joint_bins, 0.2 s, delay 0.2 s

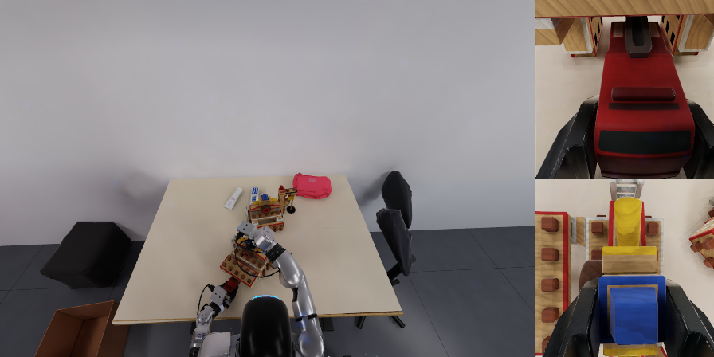R joints -117 -11 64 58 47 69 48, 366 73 167, 24 44 -86, 88 -48 0, 31. L joints 16 22 7 -27 -14 13 -31, 236 145 31, 83 -48 -27, -50 -86 -2, 42. Camera -61 -8 1004, 70 1 -72, 2 -100 1

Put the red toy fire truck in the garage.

128 128 128 128 128 128 128 0 122 127 125 131 130 131 130 0
